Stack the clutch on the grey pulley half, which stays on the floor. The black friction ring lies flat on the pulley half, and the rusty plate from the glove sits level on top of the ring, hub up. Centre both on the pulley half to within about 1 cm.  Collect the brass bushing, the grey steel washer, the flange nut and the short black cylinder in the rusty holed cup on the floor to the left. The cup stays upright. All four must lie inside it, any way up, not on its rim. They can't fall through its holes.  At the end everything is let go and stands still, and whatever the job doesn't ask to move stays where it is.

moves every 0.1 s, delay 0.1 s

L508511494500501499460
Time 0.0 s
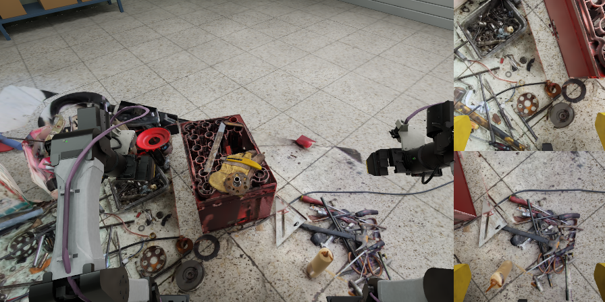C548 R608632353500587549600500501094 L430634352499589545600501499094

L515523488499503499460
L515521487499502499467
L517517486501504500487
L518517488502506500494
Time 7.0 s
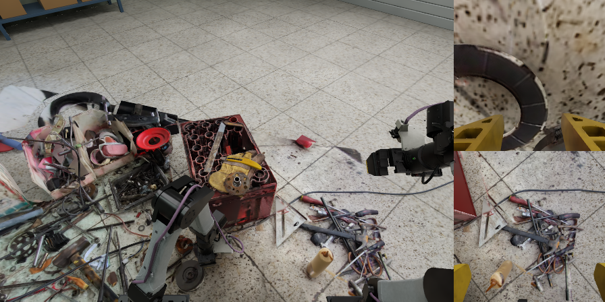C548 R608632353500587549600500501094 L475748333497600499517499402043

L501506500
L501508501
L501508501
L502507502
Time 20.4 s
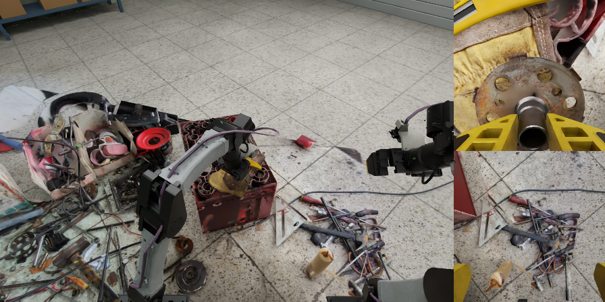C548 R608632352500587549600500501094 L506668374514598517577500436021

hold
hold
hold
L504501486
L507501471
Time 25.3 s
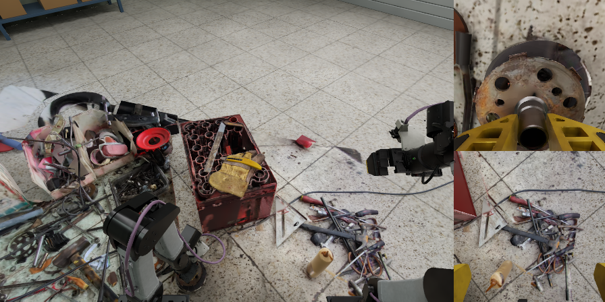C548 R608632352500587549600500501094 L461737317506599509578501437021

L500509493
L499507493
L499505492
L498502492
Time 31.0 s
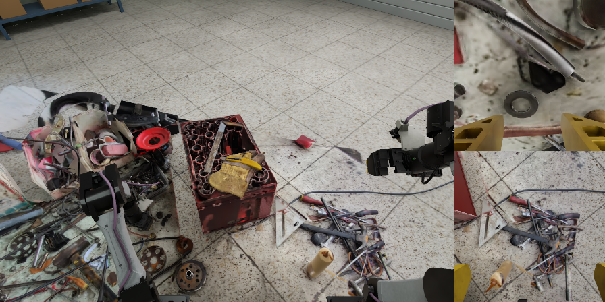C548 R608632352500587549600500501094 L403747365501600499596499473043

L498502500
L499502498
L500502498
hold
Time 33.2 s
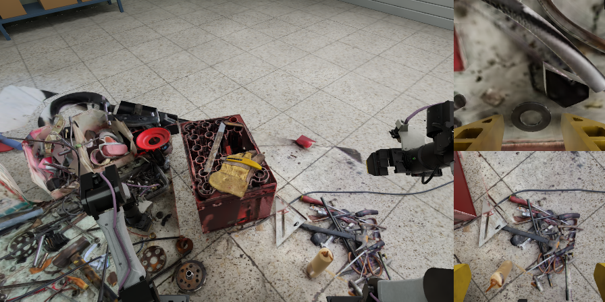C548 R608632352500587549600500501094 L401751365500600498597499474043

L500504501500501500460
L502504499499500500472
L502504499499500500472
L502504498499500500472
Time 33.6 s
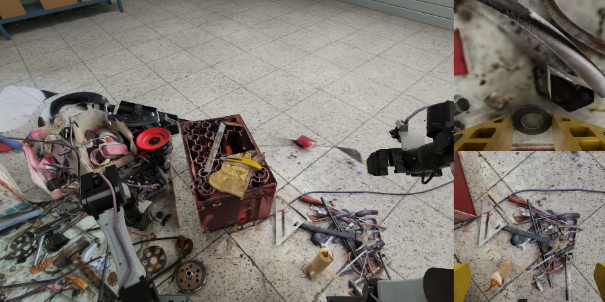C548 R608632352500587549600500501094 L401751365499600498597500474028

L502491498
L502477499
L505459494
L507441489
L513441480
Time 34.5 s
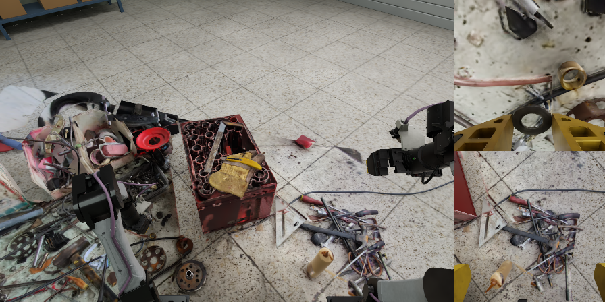C548 R608632352500587549600500501094 L407737354501600495596498474028

L521486473504499502490
L519486476506499502490
L518488476507499502490
L518490476506499502490
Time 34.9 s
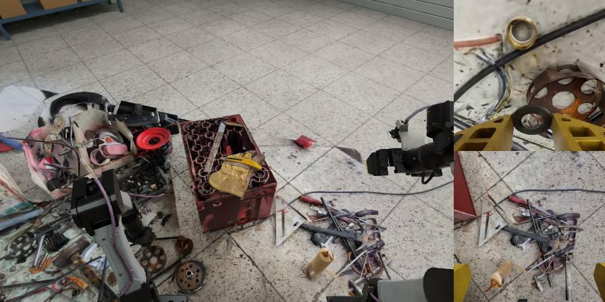C548 R608632352500587549600500501094 L415736341502600492596496473028

L516501483506499502490
L512510492506499502490
L508515497506499502490
L506515498505499502490
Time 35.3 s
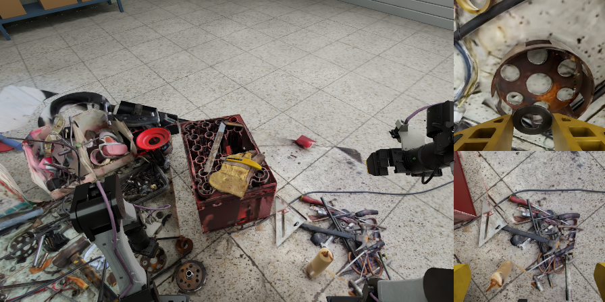C548 R608632352500587549600500501094 L420738333501600494596498473028

L504514499504499501490
L502511503504499501490
L500510505503499501490
L501508504
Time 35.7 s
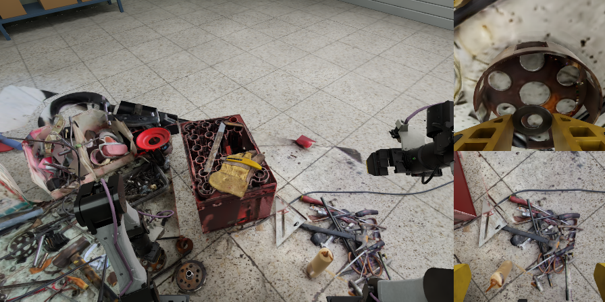C548 R608632352500587549600500501094 L421744331500600496596499473028

L501506503
L501505504
L501505505
L501504505
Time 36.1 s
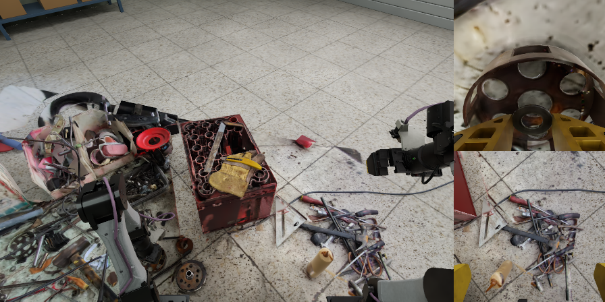C548 R608632352500587549600500501094 L421747331500600496596499473028

L501501505
L500498505
L501497504
L501497503
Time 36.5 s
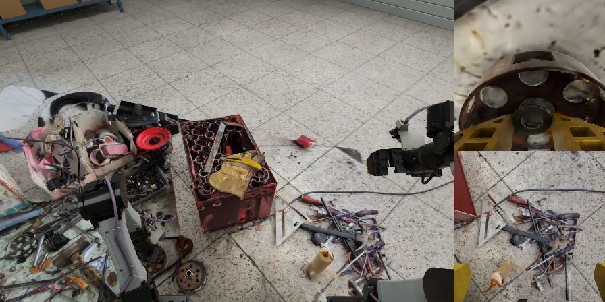C548 R608632352500587549600500501094 L421749332500600496596499473028

L501497502
L502497501
L501497501
L501497501
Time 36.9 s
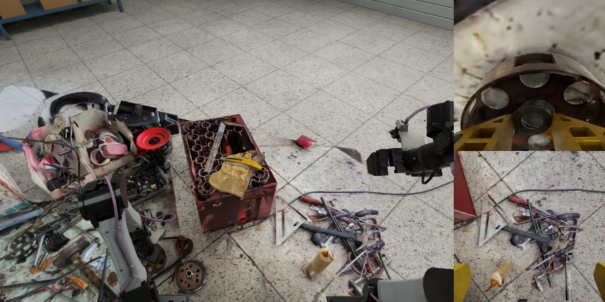C548 R608632352500587549600500501094 L421749332500600497596500474028

L500497501
L500497501
L500497501
L500497500
L500497500
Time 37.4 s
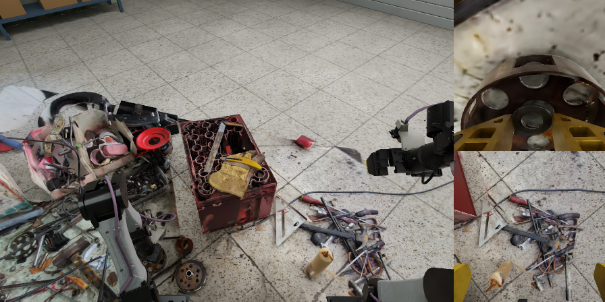C548 R608632352500587549600500501094 L421749332499600497597500474028

L501499499
hold
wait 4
L500500500500500500514
L500501500500500500509
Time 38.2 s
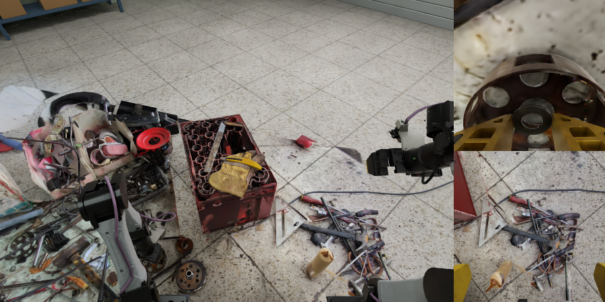C548 R608632352500587549600500501094 L421748332499600497597500474029

L500486500500500500508
L500471500
L491457510501498500489
L481452519500496500489
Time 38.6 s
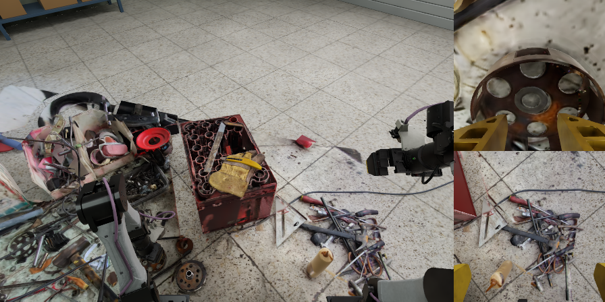C548 R608632352500587549600500501094 L421743333499600498597501474035

L474469524498492499494
L470485524496489498500
L470498520495487497500
L481505509494489497500
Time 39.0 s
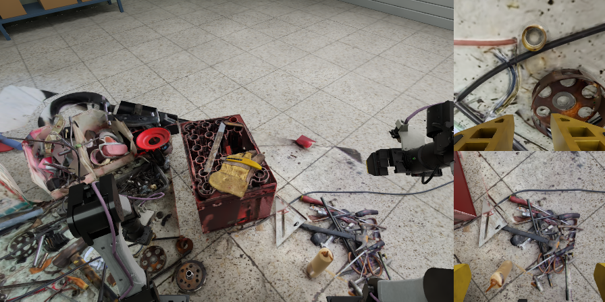C548 R608632352500587549600500501094 L412732344497600503598503481027

L481507510495488497500
L478506515496487497500
L469505524497485498500
L475504519498488498500
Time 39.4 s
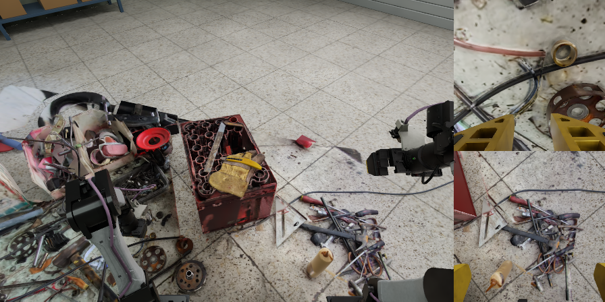C548 R608632352500587549600500501094 L405732350499600499600501492027

L476505517498487498500
L477506516497487498500
L471508523497484498500
L476507517498487498500
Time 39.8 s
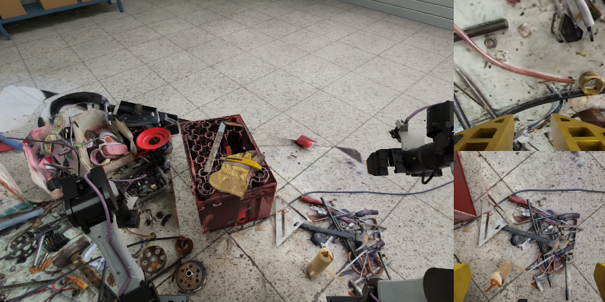C548 R608632352500587549600500501094 L397732359499600500600501504027

L478514515497488498500
L481521510496489497500
L481526512496490497500
L483524509497491498500
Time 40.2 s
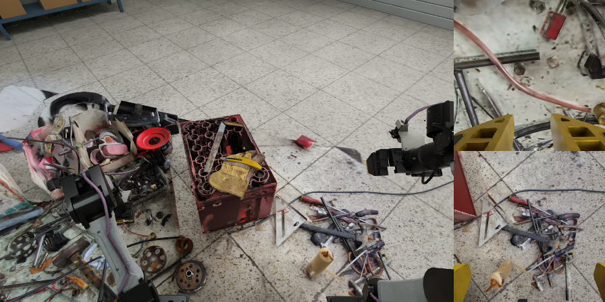C548 R608632352500587549600500501094 L390735366499600500599501514027

L489522503498493498500
L493521499499495499500
L495522497499497499500
L494521498
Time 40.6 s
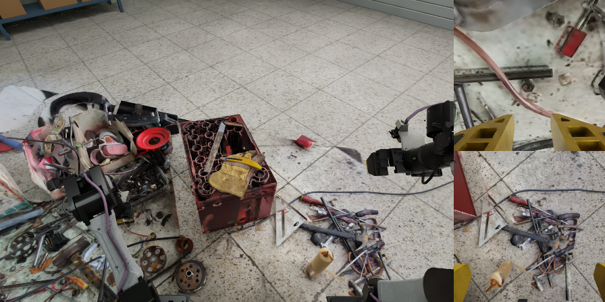C548 R608632352500587549600500501094 L388739368500600498598500519027

L494521499
L493519500
L493519501
L492519502
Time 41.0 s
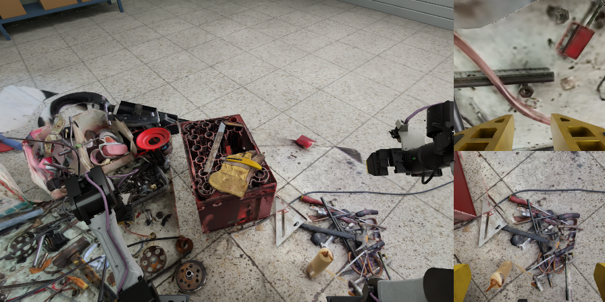C548 R608632352500587549600500501094 L388743367501600497598500520027

L492516502
L492513502
L492510502
L492509502
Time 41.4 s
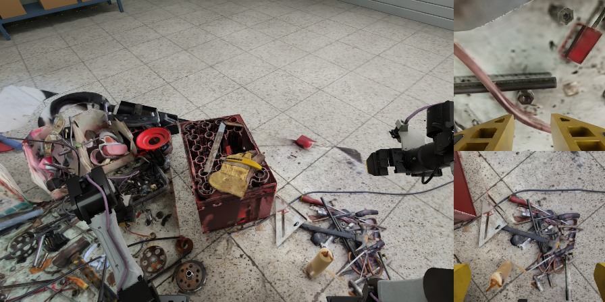C548 R608632352500587549600500501094 L388745367501600497598500520027

L493509501
L493509501
L494508500
L497505500
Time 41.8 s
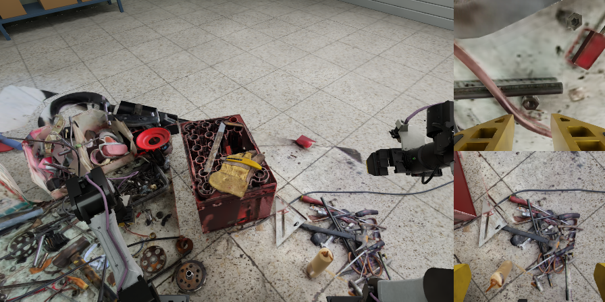C548 R608632352500587549600500501094 L387746368501600497598500521027

L499502501
hold
hold
hold
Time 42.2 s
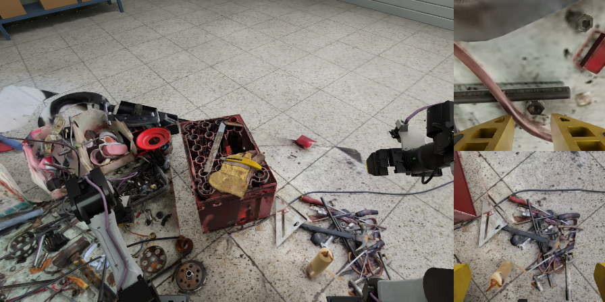C548 R608632352500587549600500501094 L386747368500600498598500521027

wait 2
L502505500
L503509500
L503511500
L503511500
L502507502
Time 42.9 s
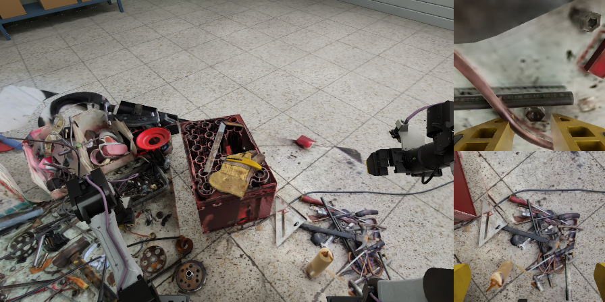C548 R608632352500587549600500501094 L386750367501600497598500522027

L501504502
L501502502
L500501502
L501501502
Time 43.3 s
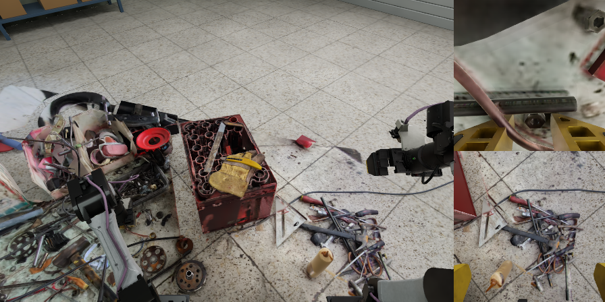C548 R608632352500587549600500501094 L386751367501600497598500522027

L501501502
L501501501
hold
L501501501500500500473
L500501501500500500473
L501501500500500500487
L501501500500500500487
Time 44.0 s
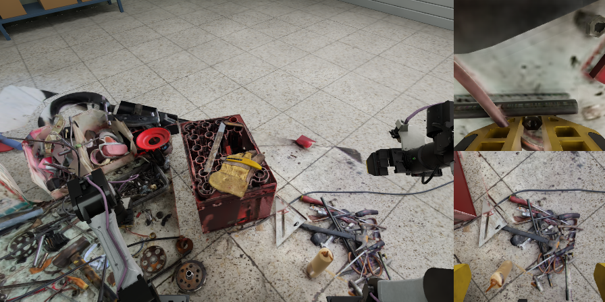C548 R608632352500587549600500501094 L386751368500600498598500522013

L501501499500500500487
L501487499
L501473499
L507455493
L513437487
L520440480
L523453477
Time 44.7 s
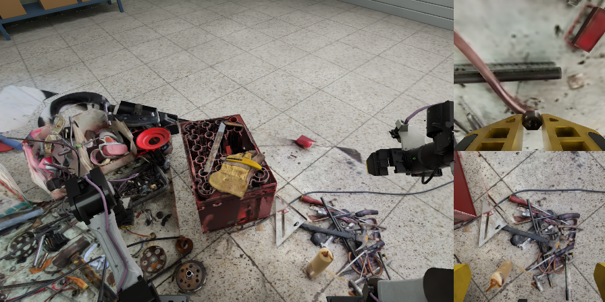C548 R608632352500587549600500501094 L389744364501600496598499522013

L528473471
L530486467
L528488470
L525485476504499503490
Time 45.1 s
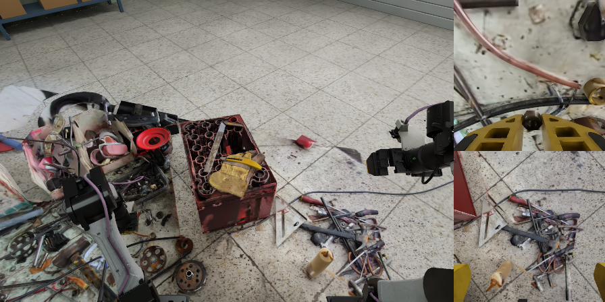C548 R608632352500587549600500501094 L399738353503600493598498522013

L522484480506499504490
L522485480506499504490
L523487478506499503490
L524488476505499503490
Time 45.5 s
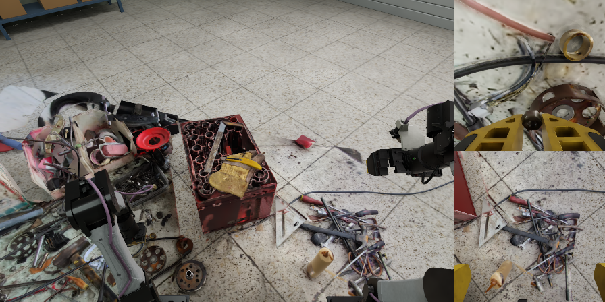C548 R608632352500587549600500501094 L409736342503600493598499521013

L524489476505499503490
L524490477505499503490
L520501481505499503490
L515510486505498502490
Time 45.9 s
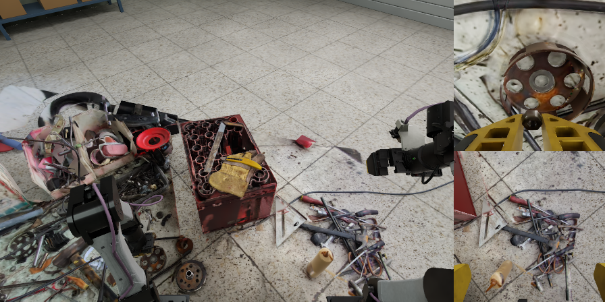C548 R608632352500587549600500501094 L419735332502600494598499521013

L511516491505498502490
L507515495504498502490
L504515498503499502490
L500512502503499502490
